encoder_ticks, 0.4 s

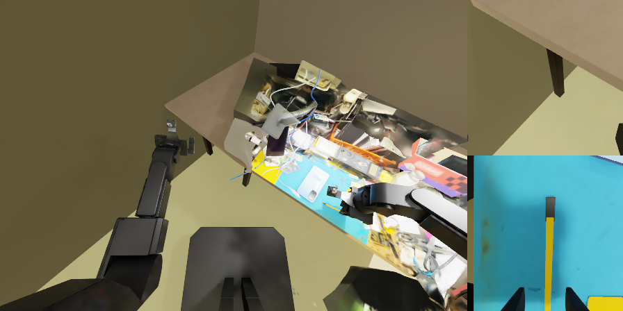R joints 12 56 19 -99 -29 40 60, 321 -375 32, 1 0 -100, 90 -44 0, 27. L joints 5 -8 -1 87 0 0 -35, 601 260 78, 83 7 -55, 0 -99 -13, 99. Torso joints 40. Base. Camera 219 26 597, 50 0 -86, 0 -100 0
2183,2691,2269,920,1716,2502,2736,27,2102,1961,2042,3033,2048,2045,1651,99,40,0,0,2048

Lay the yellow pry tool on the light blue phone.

2176,2682,2274,931,1726,2504,2725,28,2102,1961,2042,3033,2048,2045,1651,99,40,0,0,2048
